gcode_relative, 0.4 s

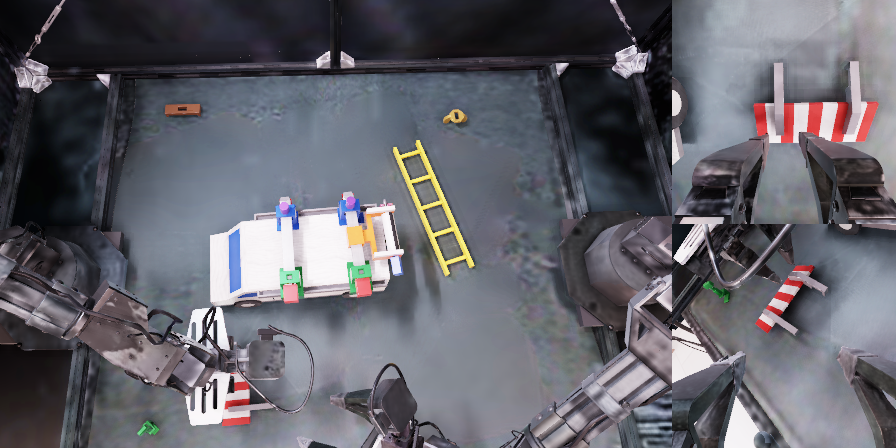R -218 43 97, 39 80 -45, 64 -59 -49, 67. L -138 187 39, 1 -15 -99, -100 -4 0, 25. Camera -188 29 822, 34 -2 -94, -3 -100 1

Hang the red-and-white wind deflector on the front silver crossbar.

T1 G91 G1 X0.0 Y0.0 Z0.0 A0.0 B0.0 C0.0 S68.0
T2 G91 G1 X-0.1 Y-1.2 Z-7.5 A0.0 B0.0 C0.0 S26.2
